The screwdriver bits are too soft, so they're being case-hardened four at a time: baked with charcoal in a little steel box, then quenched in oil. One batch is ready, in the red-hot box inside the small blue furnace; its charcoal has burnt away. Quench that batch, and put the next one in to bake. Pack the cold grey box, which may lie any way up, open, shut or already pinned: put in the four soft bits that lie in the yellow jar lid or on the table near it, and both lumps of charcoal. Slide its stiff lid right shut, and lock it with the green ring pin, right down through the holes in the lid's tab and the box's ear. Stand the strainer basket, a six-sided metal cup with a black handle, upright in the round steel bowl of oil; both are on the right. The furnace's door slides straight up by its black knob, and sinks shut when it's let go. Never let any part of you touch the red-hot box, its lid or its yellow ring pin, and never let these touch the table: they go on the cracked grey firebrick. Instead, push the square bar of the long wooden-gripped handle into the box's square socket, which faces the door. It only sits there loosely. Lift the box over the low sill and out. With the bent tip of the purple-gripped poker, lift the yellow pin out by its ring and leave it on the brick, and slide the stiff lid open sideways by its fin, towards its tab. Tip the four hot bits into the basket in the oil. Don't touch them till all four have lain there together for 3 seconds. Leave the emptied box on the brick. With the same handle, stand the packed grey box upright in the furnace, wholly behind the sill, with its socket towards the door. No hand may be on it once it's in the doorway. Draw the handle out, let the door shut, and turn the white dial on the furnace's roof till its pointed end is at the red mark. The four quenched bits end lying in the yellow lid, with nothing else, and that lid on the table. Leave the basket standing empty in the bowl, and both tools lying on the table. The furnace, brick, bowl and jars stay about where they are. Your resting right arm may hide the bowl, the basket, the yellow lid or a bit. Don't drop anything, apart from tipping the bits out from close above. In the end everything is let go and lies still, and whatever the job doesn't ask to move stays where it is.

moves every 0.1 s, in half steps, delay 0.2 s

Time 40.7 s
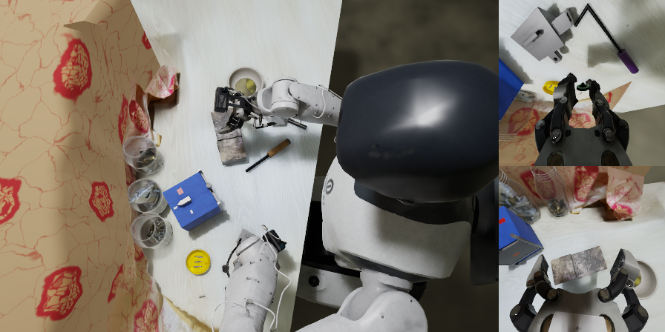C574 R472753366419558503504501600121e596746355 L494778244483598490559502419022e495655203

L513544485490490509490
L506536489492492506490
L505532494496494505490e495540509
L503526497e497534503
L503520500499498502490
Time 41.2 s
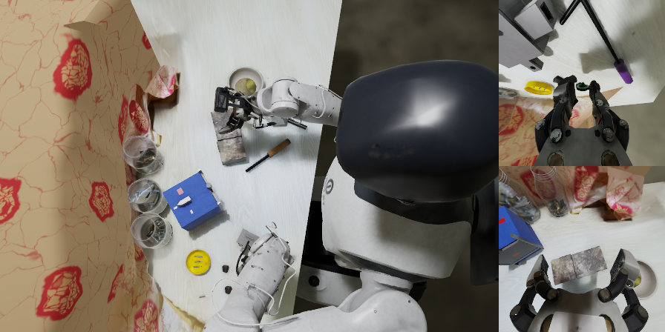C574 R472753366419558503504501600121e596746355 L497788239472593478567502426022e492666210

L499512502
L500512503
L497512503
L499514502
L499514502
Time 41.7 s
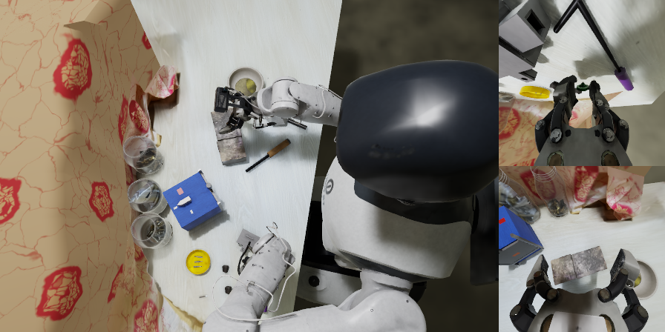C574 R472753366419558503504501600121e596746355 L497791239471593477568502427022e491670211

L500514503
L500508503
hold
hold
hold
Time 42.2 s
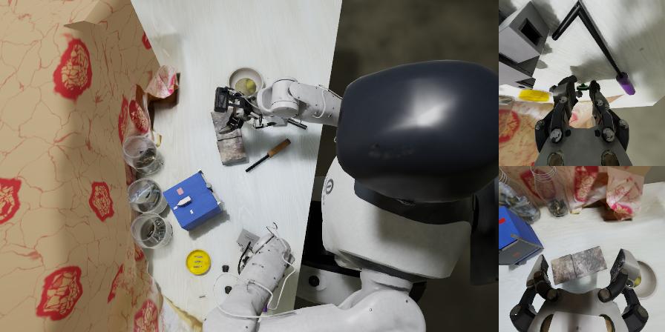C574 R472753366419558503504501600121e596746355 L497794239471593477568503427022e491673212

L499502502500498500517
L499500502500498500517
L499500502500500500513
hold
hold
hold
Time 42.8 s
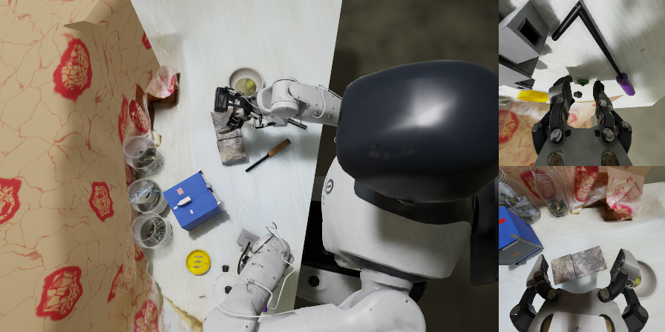C574 R472753366419558503504501600121e596746355 L497794239472593476568502427037e491672212

hold
L500474500
L500450503500502500500
L498454512503512497490
L499468517505520494490
L500482516505520494493
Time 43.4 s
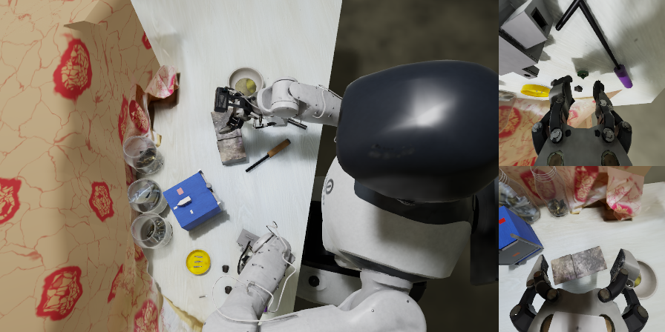C574 R472753366419558503504501600121e596746355 L497787240472593478566502424034e492668211

L501488514505518494500
L503490518505524491500
L501488524506530489500e504482485
L499486526505532488500e506480484
L501484527506532487500
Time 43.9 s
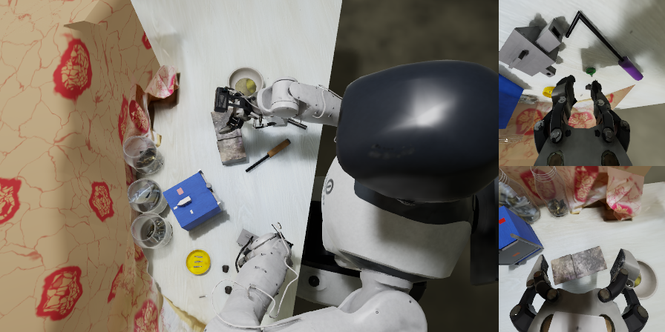C574 R472753366419558503504501600121e596746355 L497784246475596488549502413027e492661209

L498484530506532487500
L498484527505532488500
L496488523503528490500
L496488520502524491500
L496490517501522493500
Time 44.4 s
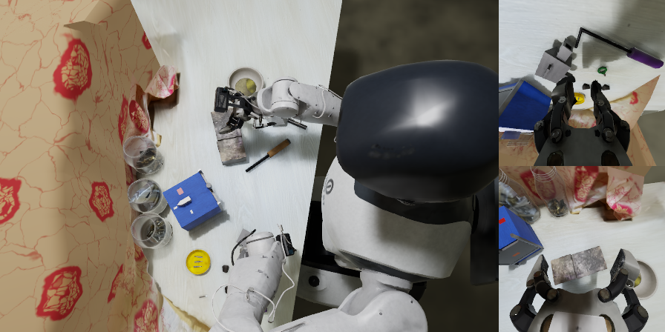C574 R472753366419558503504501600121e596746355 L498781253485599499521502402027e493656208

L496490517501520493500
L498490522501526490500
L495486527499530489500
L494484529499532489500
L494486529499534489500
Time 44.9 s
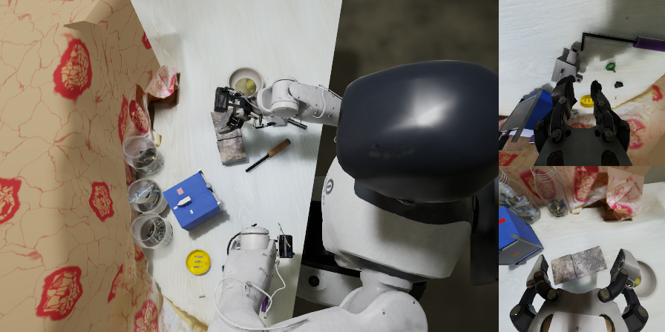C574 R472753366419558503504501600121e596746355 L499778260497600502495501400027e494652213

L496486530497532487500
L494486529497530487500
L493490518499520494500
L496492515498516496500
L500494516498518493500
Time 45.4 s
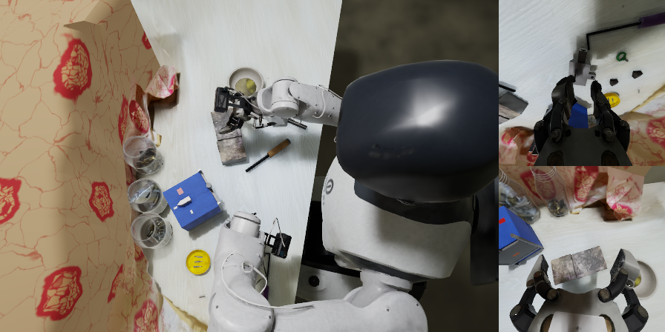C574 R472753366419558503504501600121e596746355 L499775266507600500469502405027e495648222

L496494517498518496500
L497494513498514496500
L498500512498510496500
L497508510500510497500
L501512508498510496500
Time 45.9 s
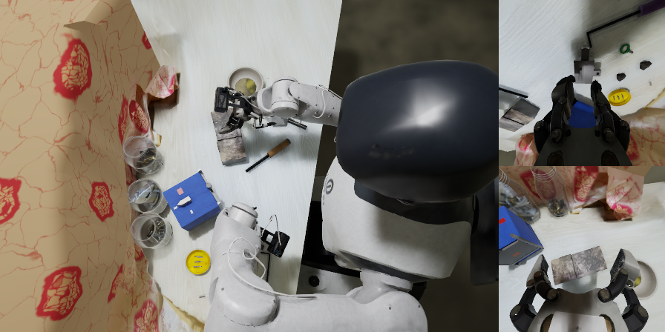C574 R472753366419558503504501600121e596746355 L500774269512599496457502410027e495646227

L503510503497506497500
L500506500
hold
hold
hold
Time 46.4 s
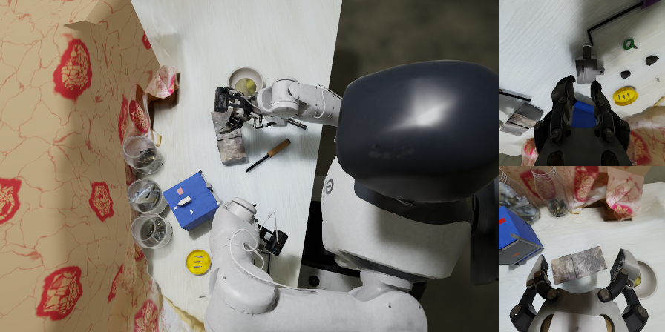C574 R472753366419558503504501600121e596746355 L500776271514599494452502412027e495648231

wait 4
L501518498500498500500
L501532498500496500500
L503526497
L501522498
L500522500500498500500
L501522498
L500516500
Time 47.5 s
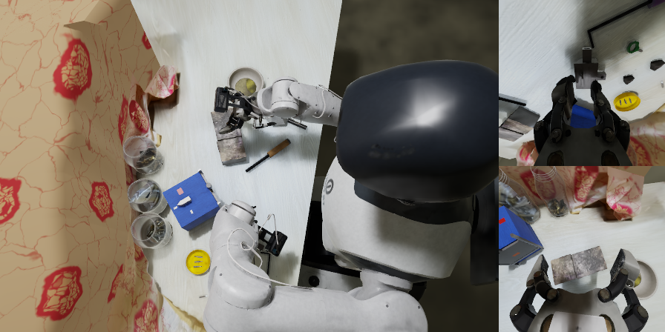C574 R472753366419558503504501600121e596746355 L500781271514599495453502411027e494652232

L500512500
L499514502
L500514500
L500514500
L500514500
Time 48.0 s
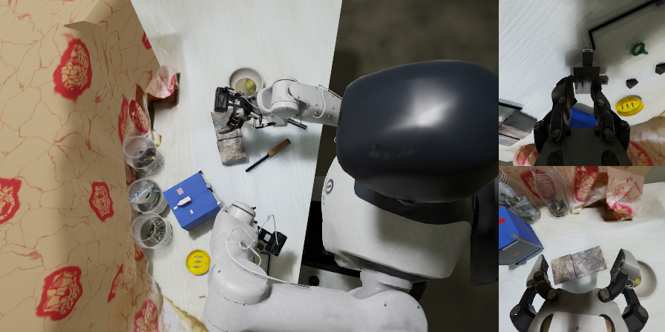C574 R472753366419558503504501600121e596746355 L500786270514599494454502411027e493656233

L499508502502498501473
L500502500502500501473
L500500500500500500485
hold
hold
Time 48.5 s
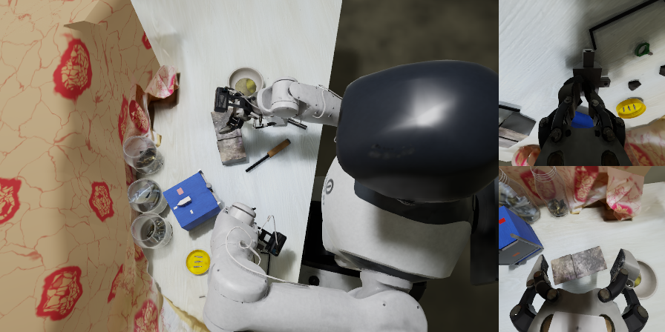C574 R472753366419558503504501600121e597746356 L500787271514599495454502411004e493657233

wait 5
R515504482500490500460 L500482500500496500497
R532508462499480502460 L499466502500490500497
R547514453499476502460 L496474507502482501497
R552518450499476502460 L498490509502476501497
R547516453499478502463 L501498508501478498497
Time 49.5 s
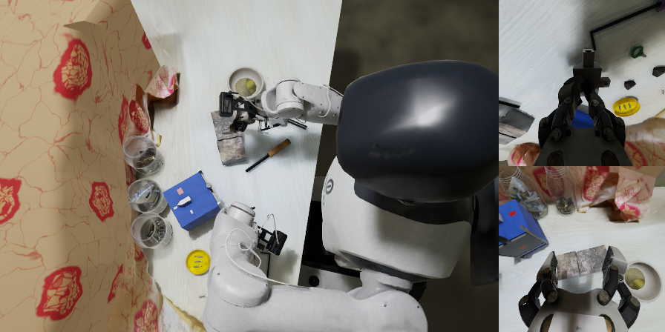C574 R476754360418557494494501600083e602745356 L500784271514599495460501409004e493655231

R547516453498476499478 L504498508501478498497
R549516450500474500493 L498500509500474500497
R546514455499476502500 L498500509500476500497
R548516452497476500500 L499500510502476501497
R549516450499474502500 L499498510502474501497
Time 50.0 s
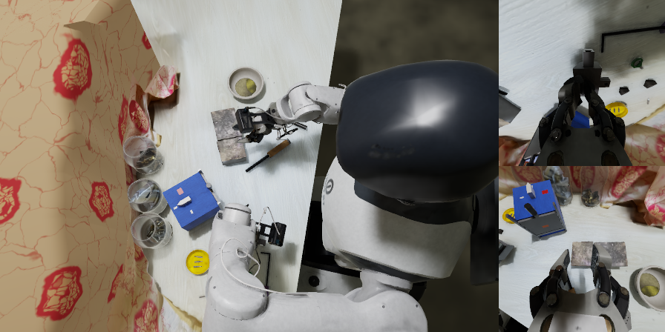C574 R487757347421555475471502596041e615740358 L499783272515599498481501402004e492657227

R547516453500476500500 L502500507501476498497
R547516453500478500500 L501500508501476498497
R549514447499474502500 L498500509500474500497
R547516450497476500500 L498498509502476501497
R547516453497476500500 L499500510502476501497
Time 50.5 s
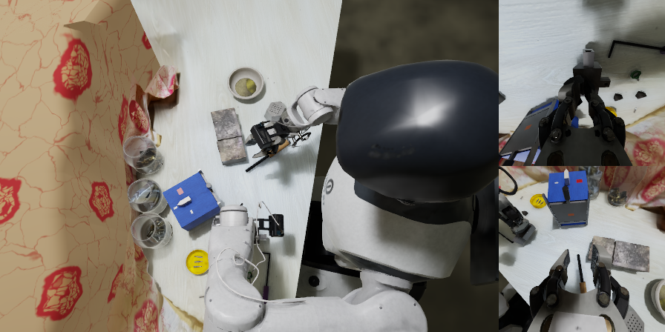C574 R499760332428553455448502585041e626733361 L499783274515599502508501400004e492659223

R549514447500474500500 L502500510500476500497
R548516452500476500500 L501500508501478498497
R547512450499474502500 L499498507501476498497e501496498
R551516449499474502500 L498498509500474500497e500496500
R545516452499476502500 L498498506500478503497
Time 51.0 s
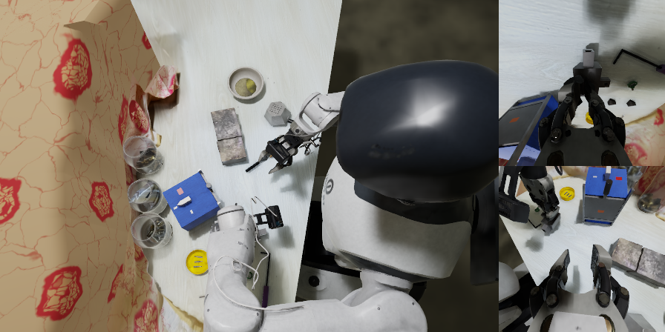C574 R509763320438551441432502573041e630729364 L498783275514599506528502404004e491661220

R540514458498480499500 L501498508502476501497
R533510467500484500500e496484536 L501500508500474500497
R527508471500486500500e492482540 L499500510500478500497
R518508484501490498500 L501500506501488498497
R507504495 L499500507502480501497
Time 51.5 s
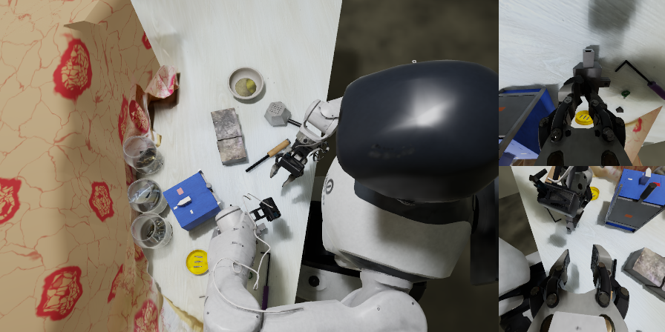C574 R520765308450550429419502558041e632725369 L497783276512599508551501414004e491662219

L499498510502468501497
Re494494516 L501498511501466498497
Re493492520 L501500511500464500497
L499502510500466500497
L502504510501470498497e500522482
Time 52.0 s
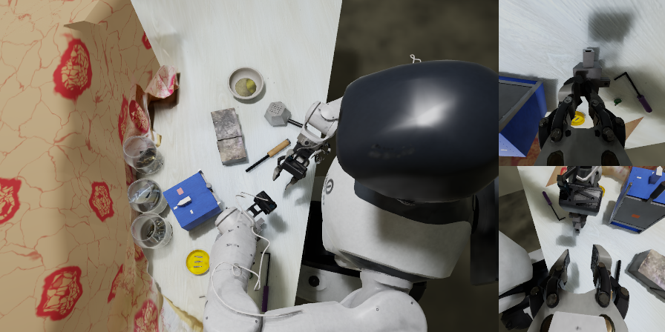C574 R521766307452551429418502557041e631724373 L496784278508599511573502431004e491663217

L501508506502484501497e499522486
L503512505
L503512503
L500512503500498500497
Re496494515 L499512502
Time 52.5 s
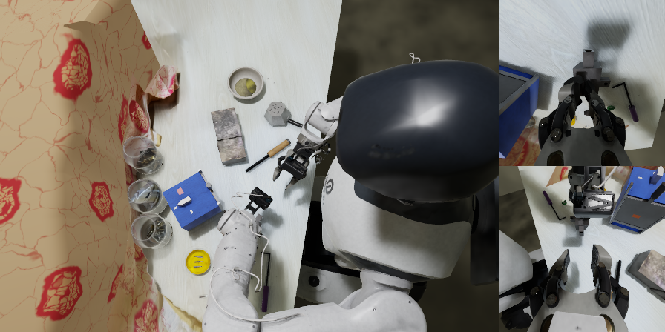C574 R520766307451551429418502557041e630723374 L497786278507599513581502441004e491666215

Re494494513 L499508502
hold
hold
hold
L497500500500500500523
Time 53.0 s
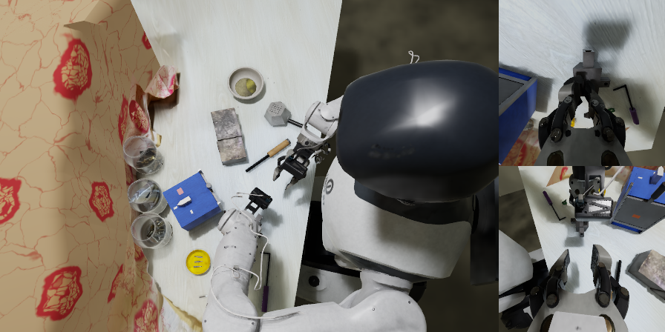C574 R520766307452550429418502557041e630723375 L497787278507599513582502442004e491668216

L499500502500500500523
L500500500500500500517
hold
hold
hold
hold
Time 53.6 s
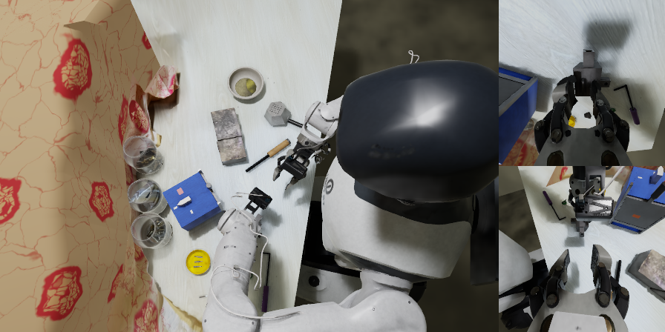C574 R520766307451551429418502557041e630723375 L496787279507599513582502442025e491667214

L500478500501500498500
L500456500504500498500
R491514490 L493458499516500490505
R484528479 L494470495525500482505
R476540467 L489482488525498482500
R472546459 L491490490524498484500
R476536467 L493496489516498487500e512522455
